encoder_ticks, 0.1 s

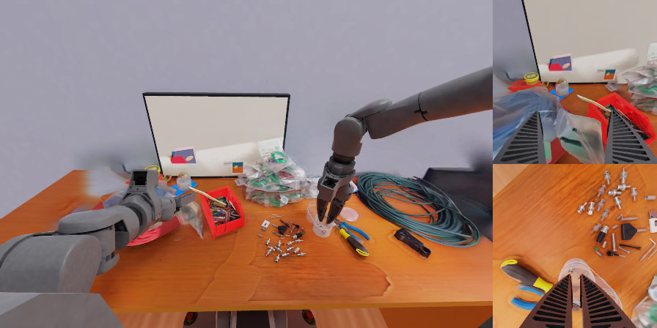R joints 29 -45 -140 -90 10 14 57, 258 -258 59, 0 0 -100, 65 76 0, 15. L joints 104 1 -5 -160 -3 79 -3, 252 247 171, 88 -1 -48, 0 -100 1, 119. Base. Camera -240 24 575, 86 -1 -50, -1 -100 1
2382,1541,450,1019,2165,2212,2695,15,3228,2061,1986,224,2009,2951,2018,119,0,0,2048

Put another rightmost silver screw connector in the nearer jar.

2413,1529,450,986,2208,2146,2727,16,3228,2061,1986,224,2009,2951,2018,119,0,0,2048
